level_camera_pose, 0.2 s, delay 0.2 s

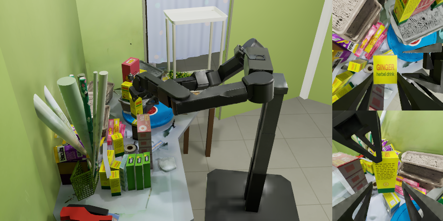R -125 1037 1617, -79 16 -59, -59 2 80, 63. L -161 989 1564, -22 93 30, 78 -2 63, 46. Camera 1254, 0 56 83, 100 0 0
R469759654421516441441502580063 L460747641478593530578498563046

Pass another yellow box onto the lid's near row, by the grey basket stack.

R468760655421518441440500580064 L460744643476592531579500561038
